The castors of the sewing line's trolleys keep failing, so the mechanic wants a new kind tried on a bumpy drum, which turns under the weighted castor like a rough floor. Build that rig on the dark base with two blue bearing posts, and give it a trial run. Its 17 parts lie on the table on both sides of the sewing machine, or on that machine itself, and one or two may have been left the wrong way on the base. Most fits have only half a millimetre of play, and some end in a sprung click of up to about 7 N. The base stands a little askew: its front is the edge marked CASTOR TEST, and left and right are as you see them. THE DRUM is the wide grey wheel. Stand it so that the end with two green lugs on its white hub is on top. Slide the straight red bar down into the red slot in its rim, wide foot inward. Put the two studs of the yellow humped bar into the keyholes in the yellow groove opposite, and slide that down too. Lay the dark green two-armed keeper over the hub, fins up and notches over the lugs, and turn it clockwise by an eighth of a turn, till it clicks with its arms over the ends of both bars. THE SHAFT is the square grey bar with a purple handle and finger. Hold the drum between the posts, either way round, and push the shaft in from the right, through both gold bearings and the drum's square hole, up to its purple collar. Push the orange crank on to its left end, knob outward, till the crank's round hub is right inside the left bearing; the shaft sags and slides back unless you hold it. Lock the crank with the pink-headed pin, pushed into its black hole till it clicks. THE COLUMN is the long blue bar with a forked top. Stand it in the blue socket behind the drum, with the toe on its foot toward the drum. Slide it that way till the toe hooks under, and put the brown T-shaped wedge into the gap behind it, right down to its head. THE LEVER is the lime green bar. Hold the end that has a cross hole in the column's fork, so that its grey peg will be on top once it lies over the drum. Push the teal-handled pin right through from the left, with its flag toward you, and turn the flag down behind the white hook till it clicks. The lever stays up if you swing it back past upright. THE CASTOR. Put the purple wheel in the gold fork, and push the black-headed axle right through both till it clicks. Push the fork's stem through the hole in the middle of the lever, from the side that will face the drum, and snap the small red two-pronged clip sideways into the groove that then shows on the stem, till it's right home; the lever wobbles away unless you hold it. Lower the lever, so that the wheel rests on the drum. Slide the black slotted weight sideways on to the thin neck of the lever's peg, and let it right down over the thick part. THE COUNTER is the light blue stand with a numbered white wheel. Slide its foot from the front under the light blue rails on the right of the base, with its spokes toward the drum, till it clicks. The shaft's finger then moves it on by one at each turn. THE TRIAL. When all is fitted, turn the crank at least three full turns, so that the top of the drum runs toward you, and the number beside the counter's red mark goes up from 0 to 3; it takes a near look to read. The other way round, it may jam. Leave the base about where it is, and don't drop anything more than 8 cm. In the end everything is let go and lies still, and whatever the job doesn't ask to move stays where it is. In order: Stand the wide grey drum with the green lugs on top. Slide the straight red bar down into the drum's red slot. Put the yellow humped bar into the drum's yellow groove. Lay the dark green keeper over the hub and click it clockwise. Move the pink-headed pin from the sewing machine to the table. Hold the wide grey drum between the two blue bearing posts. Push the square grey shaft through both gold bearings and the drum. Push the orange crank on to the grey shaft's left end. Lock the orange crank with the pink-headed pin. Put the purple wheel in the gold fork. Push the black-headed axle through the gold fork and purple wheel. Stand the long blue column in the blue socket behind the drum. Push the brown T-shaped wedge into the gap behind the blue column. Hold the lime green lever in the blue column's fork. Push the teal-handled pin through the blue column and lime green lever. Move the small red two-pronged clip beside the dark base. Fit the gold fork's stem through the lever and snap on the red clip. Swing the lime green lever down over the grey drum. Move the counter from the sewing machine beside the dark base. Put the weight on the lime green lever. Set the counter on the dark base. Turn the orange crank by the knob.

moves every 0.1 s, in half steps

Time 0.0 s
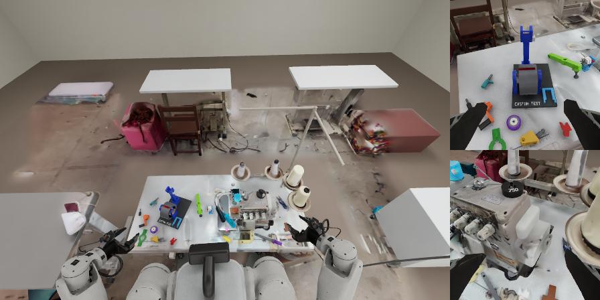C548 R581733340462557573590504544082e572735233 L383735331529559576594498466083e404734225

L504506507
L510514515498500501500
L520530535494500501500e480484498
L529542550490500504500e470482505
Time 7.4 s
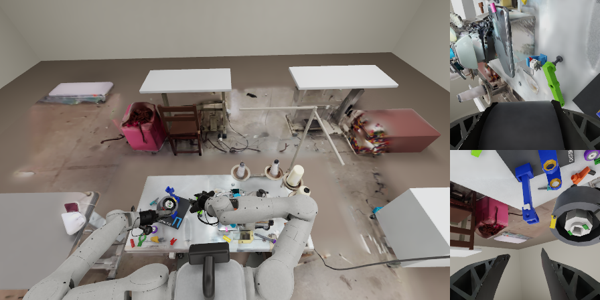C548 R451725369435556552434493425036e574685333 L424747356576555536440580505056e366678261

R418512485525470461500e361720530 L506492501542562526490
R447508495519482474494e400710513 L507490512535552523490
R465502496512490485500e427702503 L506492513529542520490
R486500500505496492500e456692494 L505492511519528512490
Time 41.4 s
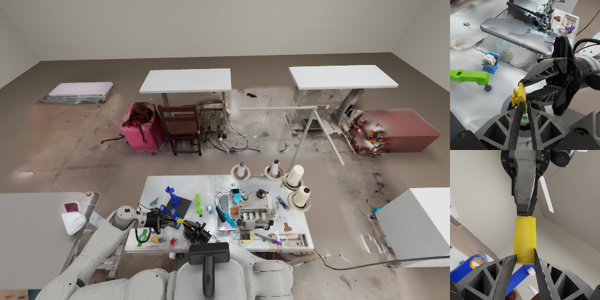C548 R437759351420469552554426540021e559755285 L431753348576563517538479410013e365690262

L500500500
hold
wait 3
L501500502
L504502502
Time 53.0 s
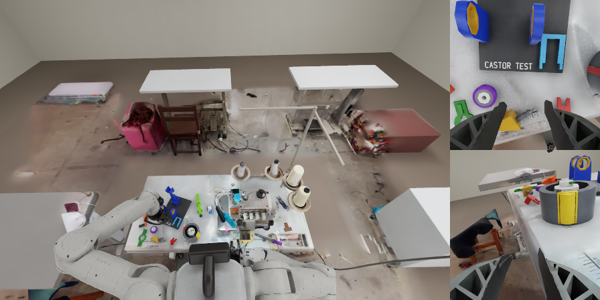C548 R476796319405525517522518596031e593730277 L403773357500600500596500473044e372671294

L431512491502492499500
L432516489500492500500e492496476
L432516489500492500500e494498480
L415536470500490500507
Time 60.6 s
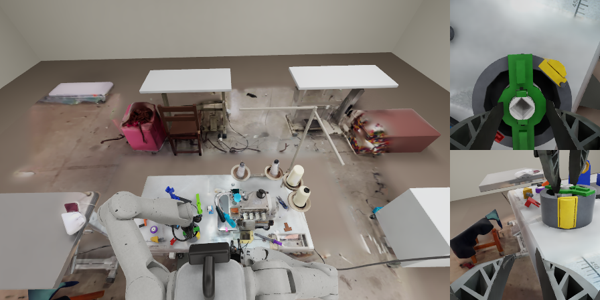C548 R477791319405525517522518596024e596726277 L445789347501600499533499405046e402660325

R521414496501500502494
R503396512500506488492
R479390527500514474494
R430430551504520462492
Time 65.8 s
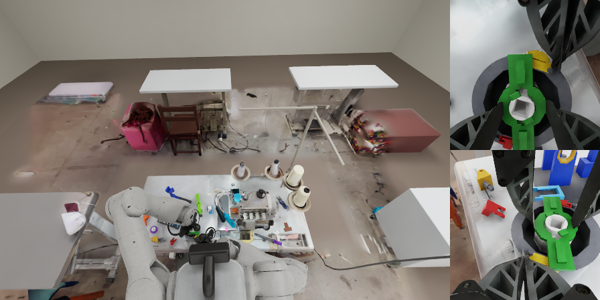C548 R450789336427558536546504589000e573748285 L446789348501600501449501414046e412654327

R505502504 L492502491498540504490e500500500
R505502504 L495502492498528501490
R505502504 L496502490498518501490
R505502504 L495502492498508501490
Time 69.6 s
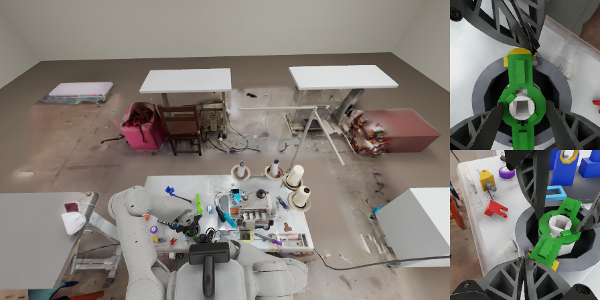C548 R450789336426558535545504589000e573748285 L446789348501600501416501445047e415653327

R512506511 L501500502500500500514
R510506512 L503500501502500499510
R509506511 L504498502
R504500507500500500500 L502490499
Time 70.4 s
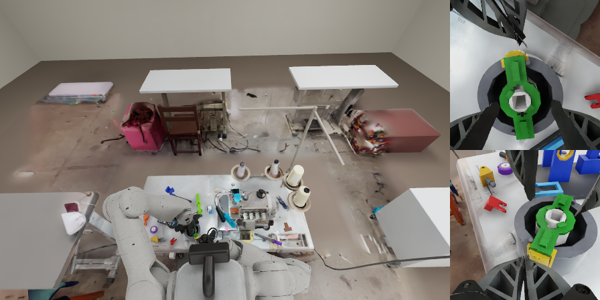C548 R453787334428560535546504589000e576746284 L446783348501600501416502446058e413648324

R509462492501500506500 L502470503
R505474497 L503484501
R497480499 L503492501e488502496
R491482501 Le490504499
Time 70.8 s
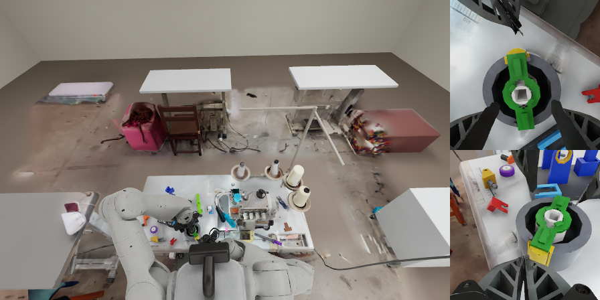C548 R455785333428560534546504589000e578745283 L446780348501600502416502445058e412647322

R491482501
R491482501
R494488501
R497492502
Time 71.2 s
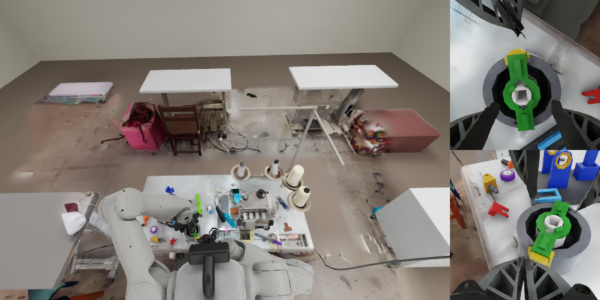C548 R455784334427558535546504589000e578745283 L446780348501600502416502445058e412647322

R498496501
hold
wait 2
R506498491498496501514
R514496482496494505506
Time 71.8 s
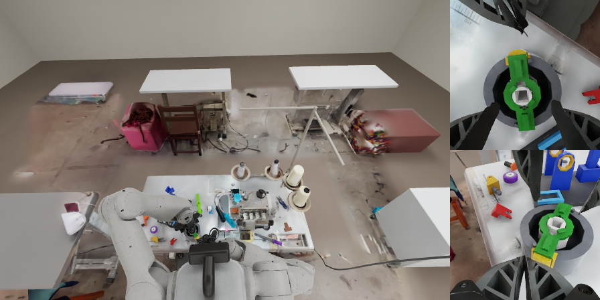C548 R455783332425557533544506590005e580743283 L447780348501600502416502445058e412647322

R537494465493490507500
R554492450488486507500
R583486448487488506506
R603478450487488506506
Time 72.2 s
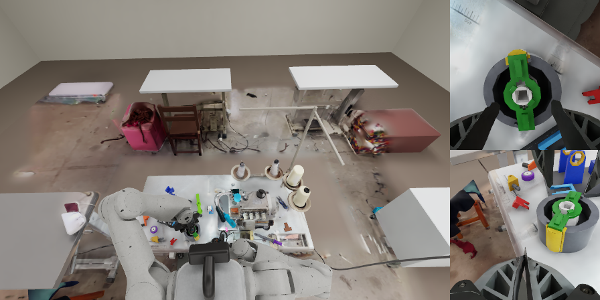C548 R467779323419554521535516592005e593728280 L447780348501600502416502445058e412647322

R616476456489490505506
R619472463489494502500e570338480
R623474470491496501505e550322493
R623474475493498500500
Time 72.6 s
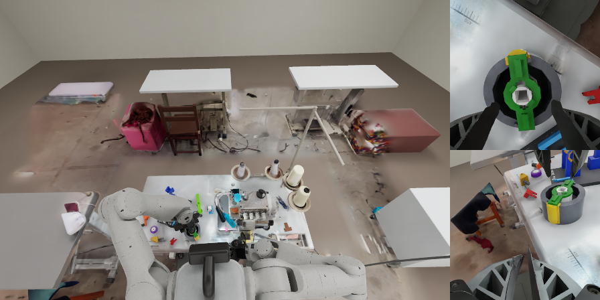C548 R491772316416552514530524592011e606696277 L447780348501600502416502445058e412647322

R624486502500514496505
R619488527507528496500
R592500560516548495500e487422520
R571510590522564493500e497492511
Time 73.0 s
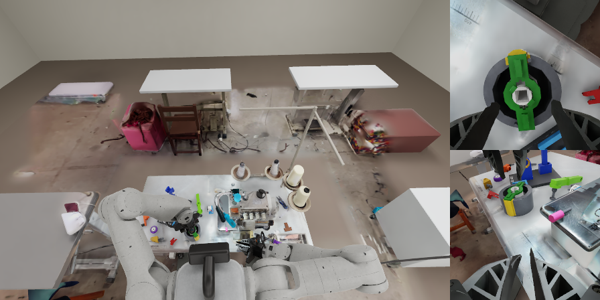C548 R512770327424551542555514582015e605676279 L447780348501600502416502445058e412647322

R512512568523566500505
R470512547525566503505
R442512520520556506506
R438512506518544505500
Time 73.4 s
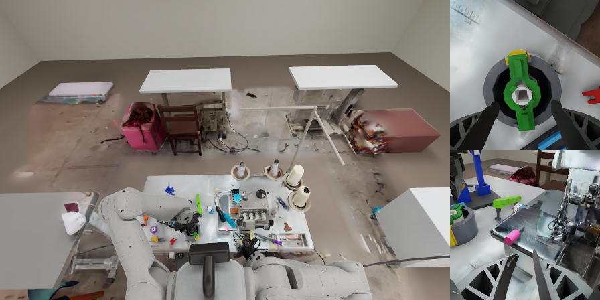C548 R507771337451538578585501553021e606702274 L447780348501600502416502445058e412647322

R457512499512530504505
R473514495504518502500
R491512496500508500500
R498506497
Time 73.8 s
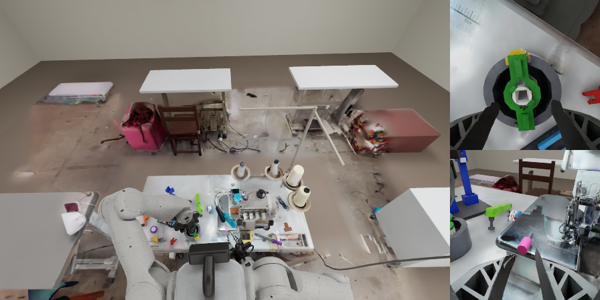C548 R501772337459534585590501543025e600719268 L447780348501600502416502445058e412647322

R503506498
R501504497
R501504497
R501504497
R502504499
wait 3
R496504505498504497500
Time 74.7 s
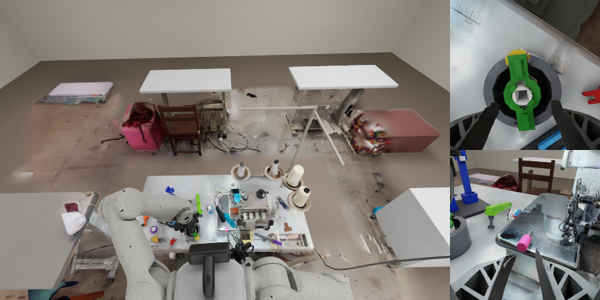C548 R502773337460535585591501542025e599720267 L447780348501600502416502445058e412647322

R493506511495508496500
R487506520493512497500
R485504528493514497500
R486502530497508499500
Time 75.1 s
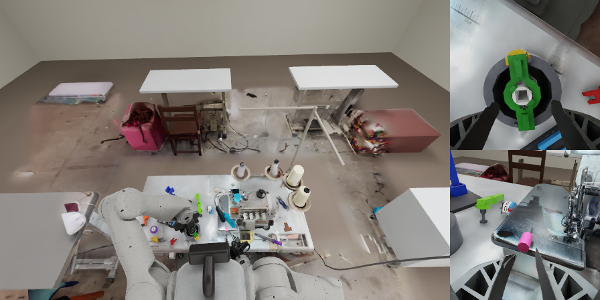C548 R499776340468541585593500536025e595727266 L447780348501600502416502445058e412647322

R489504528
R494506525
R495504522
R497500514500500500475
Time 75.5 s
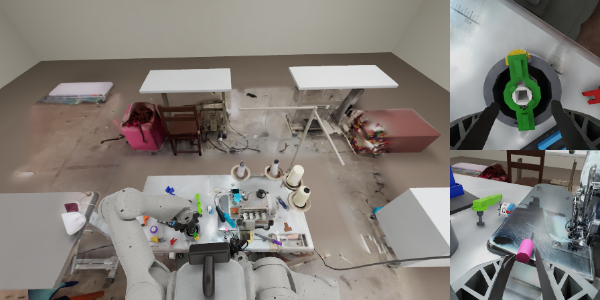C548 R498777344468541585594500535019e593730267 L447780348501600502416502445058e412647322

R498498508500500500475
R499496506501500502487
R498496504501500502488
R500496504501500502488
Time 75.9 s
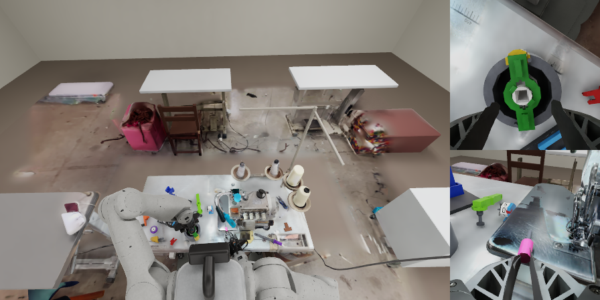C548 R498777344468541585594500535012e593731267 L447780348501600502416502445058e412647322

R500496504500500500488
R499496503
hold
hold
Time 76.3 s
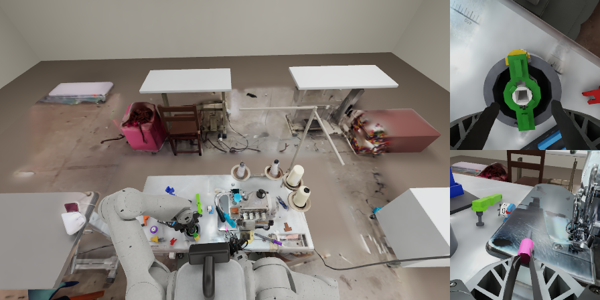C548 R498777344468542585594500535012e593731267 L447780348501600502416502445058e412647322

hold
R494488499 L487500501
R491478496 L474498500
R464474492495492510490 L444496497
R442476487490482518490 L421494498
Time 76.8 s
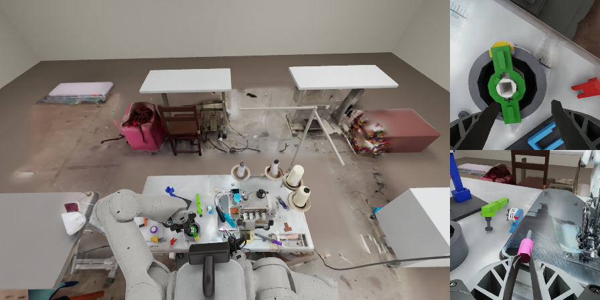C548 R493773343463542583592505539012e592732268 L439780348501600501416502446058e407646319

R411474485482472523490 L393492499
R388472487475466528490 L377490499e420502439
R374462499473468524490e441564516 L384492499e422508440
R373460504472472515490e408590520 L401492501
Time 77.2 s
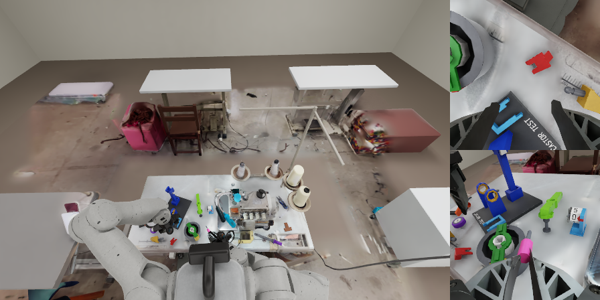C548 R470769340439549562578528555012e584740273 L417778347501600501416502446058e395646309

R375456512476466499490 L433494502
R383458517479454482490 L455496504
R426462525492458476490 L480498503
R465470527504466476490 L491498501
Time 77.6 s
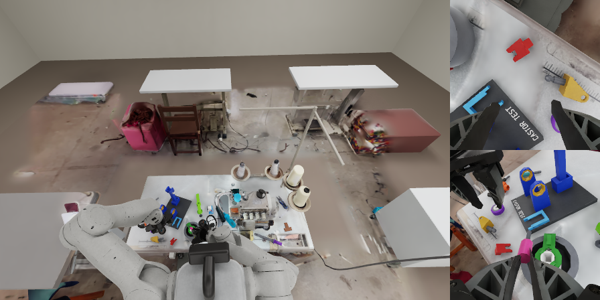C548 R450762341432564535563528572012e563751290 L409777347501600502416502445058e391646305

R483486518505468473490e498448643
R482486513505466473490e511412665
R489488521506466472490
R489490521507466474490
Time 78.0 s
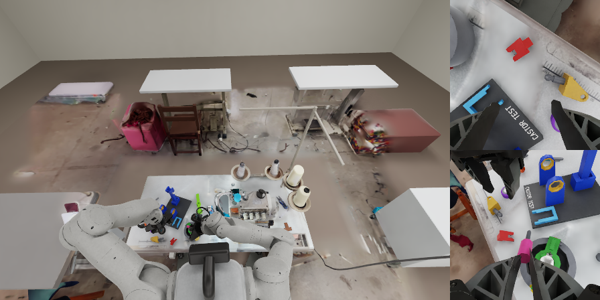C548 R447759342437575519547518586012e562736317 L409777347501600502416502445058e391645305

R487490517507466477490e494370615
R489492516506466475490e485356604
R488492522508472483490
R483494522506474491490
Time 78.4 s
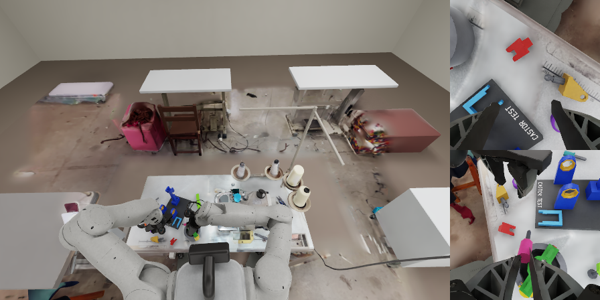C548 R444757344443581510530510595012e560715334 L409777347501600502416502445058e391645305

R481498514502476496490e481432531
R481498519504478495490
R482498516503480498490
R482500513501482502490
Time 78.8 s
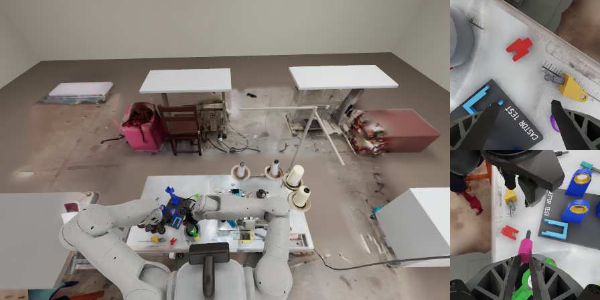C548 R438756347442582500511508599012e556704339 L409777347501600502416502445058e391645305

R492502510500492500490e493460511
R500504504e497470507
R502504503
R501504502
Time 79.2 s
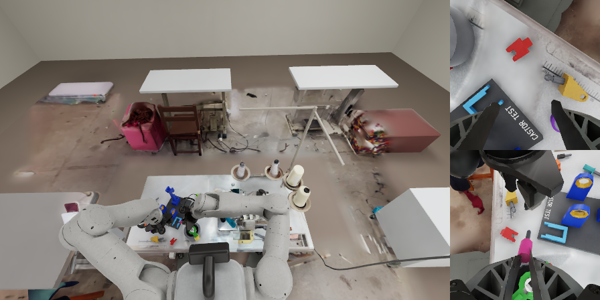C548 R438756348443582499510507599012e555700341 L409777347501600502416502445058e391645305

hold
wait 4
L506494501496494498495
L510488501494490494495
L518474505489480486490
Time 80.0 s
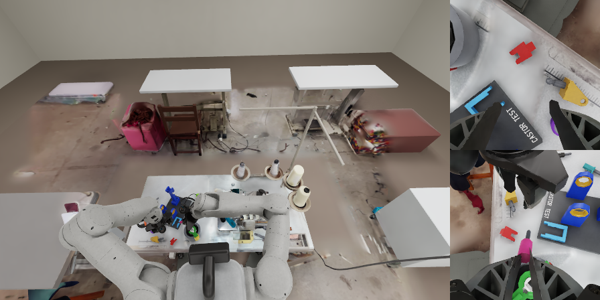C548 R438756348443582499510508599012e555700341 L410776347503600499418502442054e391645305

L526462507483470477492
L534444517480458468489
L543434516474448462493
L543430520474444462490
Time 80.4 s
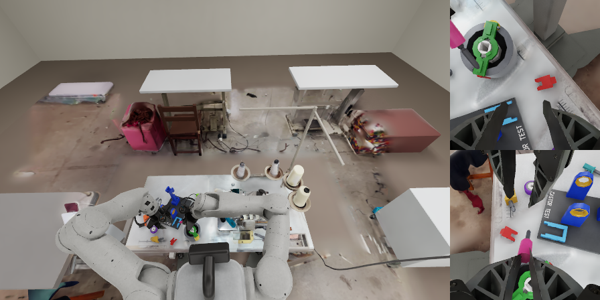C548 R438756348443582499510508599012e555700341 L418766348528595487440507420041e390645303

L541432517471446461493e475516483
L534442512475454468489e468520480
L531452511482462471492
L523468507488476481489
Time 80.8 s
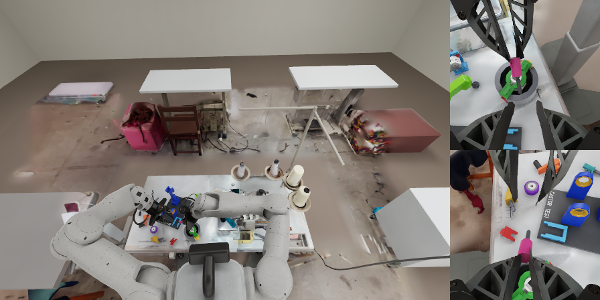C548 R438756348443582499510508599012e555700341 L426753350556582486473501404027e385648300

L510480505493486488493
L506492501497494495500
hold
hold
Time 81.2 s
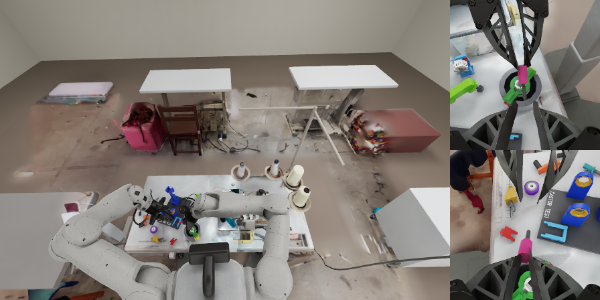C548 R438756348443582499510508599012e555700341 L427751351559579487478500403022e384649299

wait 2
L508510495496498500500
L515522493494496499500
L525534491494496499500
L530540488494496499500
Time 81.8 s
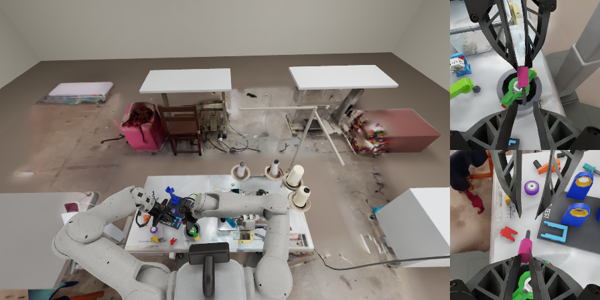C548 R438756348443582499510508599012e555700341 L430756350560579486481498402022e385650301

L528534487
L522528491
L512516497500502500478
L505506497500502500478e494508499
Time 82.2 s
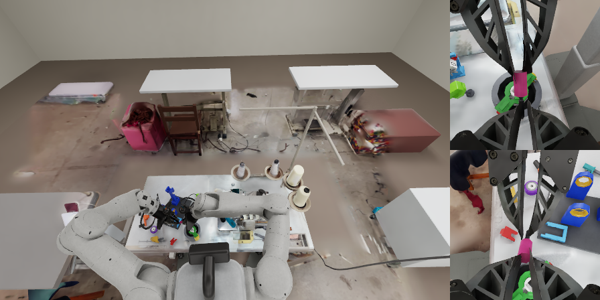C548 R438756348443582499510508599012e555700341 L433760349560579486481497402007e385652304

L502500499500500500490e493506497
hold
hold
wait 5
R500500500500500500514
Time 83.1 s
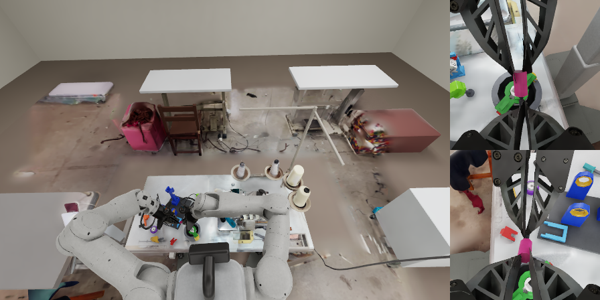C548 R438756348443582499510508599012e555700341 L433760349560579486481497402004e384653303

R500500500500500500514
R500500500500500500511
hold
hold
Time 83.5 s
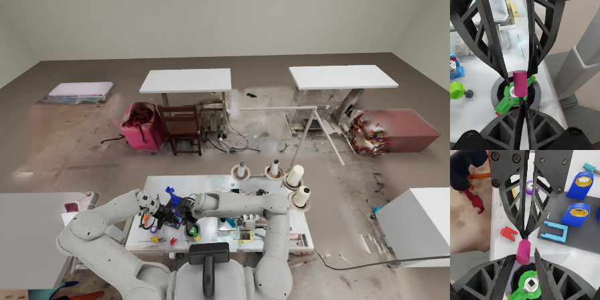C548 R438756348443582499510508599024e555700341 L434760348560578485481497402004e384653303

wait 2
R509490499 L488506500501504502497
R516480499 L480510498502506503497
R526470500503490498500 L454526494505514508496
R535470499507478496500e522418501 L433536490507522512497
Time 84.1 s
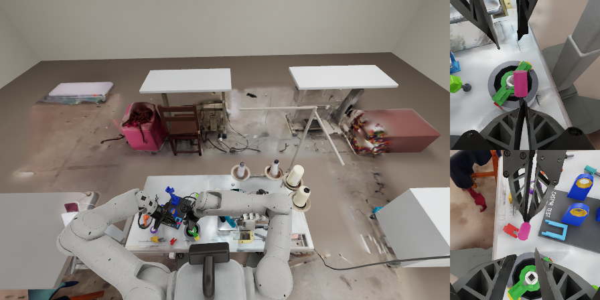C548 R441753347443582498507507600024e557698340 L429762348557580484475499403004e384653304

R534502505517454489500e499400506 L409550486511528517497
R532536510524436482500 L394558486514532519497e476532492
R529556508525428480500 L386560484513532520497e469540484
R530556510527424479500 L390560486513532518497
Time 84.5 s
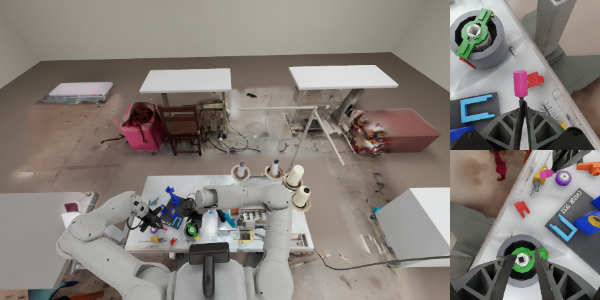C548 R446757347453588488464494593024e553680342 L409773345541589480453503412004e381659303

R530556510527422479500 L390560486514534519497
R528554511527422479500e438486506 L388560483514536519497
R528556511527424479500e442500506 L388560483514536519497e463552464
R524554504525424480500 L388560483514534519497e459560457
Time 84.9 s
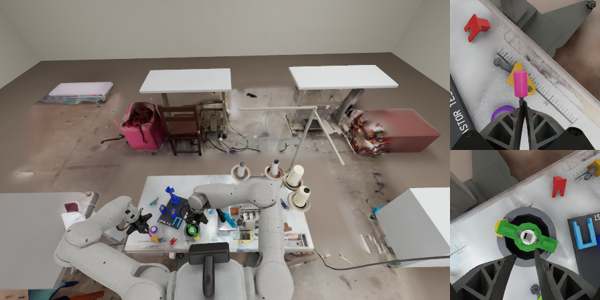C548 R452769348478597486414488549024e539675343 L382786343520597483427502432004e375667298

R525554503525424480500 L402556486514530515497
R525552506526424481500 L409552484511526514497
R522544505520438483495e465512501 L435548486506518510497
R518536503515450486495e475518502 L459548488504512507497
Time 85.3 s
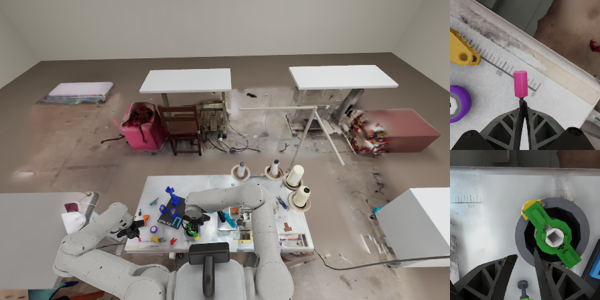C548 R456779350496600496400495499021e529675343 L366795341508599488416500445004e371675294

R509524499509466492500 L483540492502506503497
R505516497506478494500 L495534492
R503508498503490498500 L500522496
R502504499 L498512497
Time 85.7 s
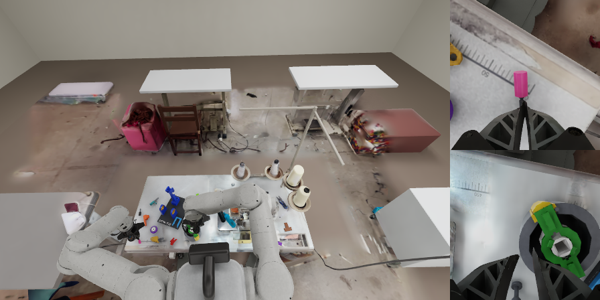C548 R457781350499600500401499485020e526676343 L364801340507599489416500446004e371678295

L499508498
L500508500
L500506500
L500506500
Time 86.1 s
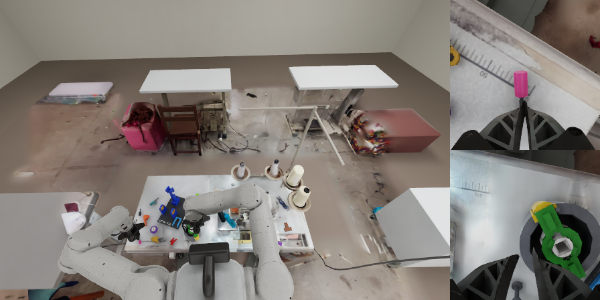C548 R457781350499600500401499485020e527676343 L364802340507599489416500446004e371678296

Le506496513
Le506494513
hold
hold
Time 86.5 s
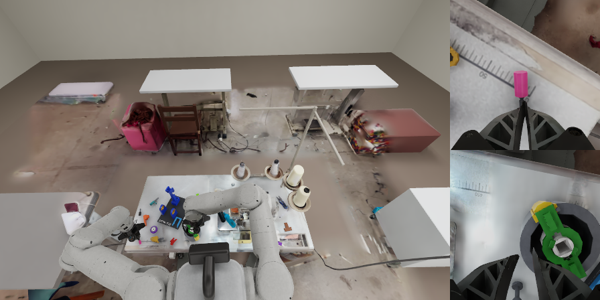C548 R457781350499600500401499486020e527676343 L364802340507599488416500446004e372677298

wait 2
R500514500
R500526500
R499540498
R497546499499502498500
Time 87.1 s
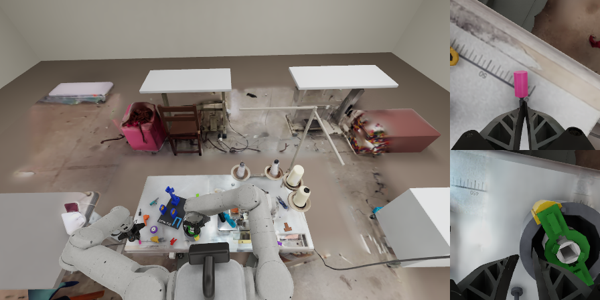C548 R457787350499600500401499486020e526679343 L364802340507599488416500446004e372677298

R499544498
R499536498
R499520498497500499480e501524502
R499508498498500501480e504516502
